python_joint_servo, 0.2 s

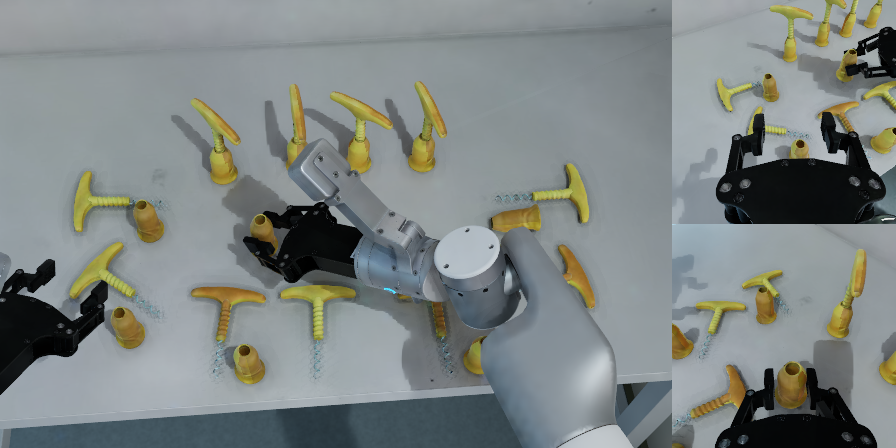R joints 48 5 -36 -47 13 17 40, 629 64 67, 45 78 -43, 87 -50 1, 28. L joints -1 42 4 -113 -39 37 -10, 521 237 151, 84 -38 -38, -41 -91 0, 49. Camera 149 1 870, 52 -1 -85, -1 -100 1
right.servo_j([0.832, 0.095, -0.633, -0.829, 0.219, 0.297, 0.706])
right.gripper.move(0.028)
left.servo_j([-0.018, 0.729, 0.064, -1.968, -0.678, 0.649, -0.172])
left.gripper.move(0.049)

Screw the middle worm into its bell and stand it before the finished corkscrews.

right.servo_j([0.876, 0.024, -0.647, -0.648, 0.206, 0.198, 0.699])
right.gripper.move(0.000)
left.gripper.move(0.048)
